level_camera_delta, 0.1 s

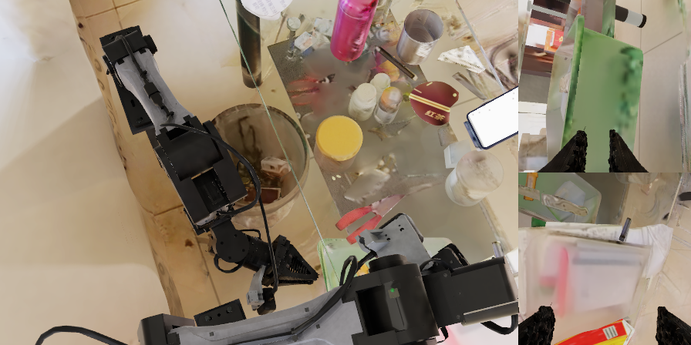R 228 819 133, 39 88 28, 74 -48 47, 62. L 94 1197 209, 91 27 -32, -33 93 -17, 16. Camera 1247, 0 94 33, 100 0 0

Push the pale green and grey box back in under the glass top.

R500500500500500500501 L511519487509500489486
